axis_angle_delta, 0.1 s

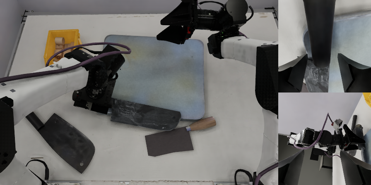R 435 -46 254, 0 100 9, 16 9 -98, 71. L 295 140 66, 18 22 -96, 97 -21 13, 63. Camera 1 8 736, 43 3 -90, 1 -100 -3

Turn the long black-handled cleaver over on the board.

right rotation: -0.31 -0.25 0.92 0.1; gripper: 7.2
left position: -0.1 0.0 -1.2; rotation: -0.62 0.55 -0.56 1.6; gripper: 6.4
